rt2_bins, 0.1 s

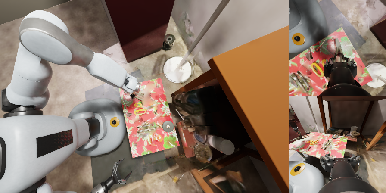R 300 -317 135, 78 23 -59, 29 -96 0, 102. L 455 204 56, 0 0 -100, 52 86 0, 62. Camera 504 40 888, 4 14 -99, 97 -23 0

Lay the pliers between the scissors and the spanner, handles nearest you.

0 128 128 128 128 128 128 0 129 125 128 127 126 142 202
